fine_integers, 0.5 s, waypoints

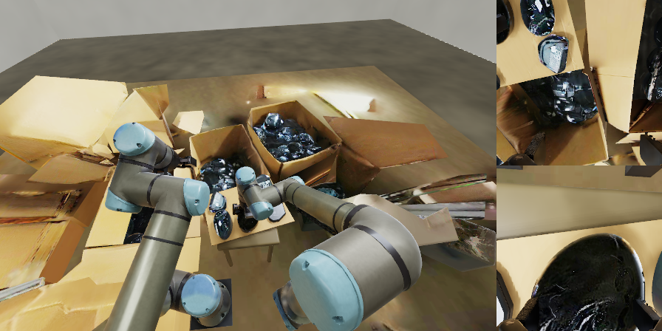R 330 36 432, 0 -1 -100, -6 100 -1, 87. L 377 281 763, 49 -1 -87, 1 100 0, 87. Camera -123 53 1306, 66 -4 -75, -9 -100 -3
32966,3554,43154,-927,31402,-81,8748,37666,28142,76282,91,26348,-53,8699

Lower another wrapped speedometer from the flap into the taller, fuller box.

32937,3558,39920,-909,31431,-90,8760,37667,28145,76281,91,26348,-52,8760
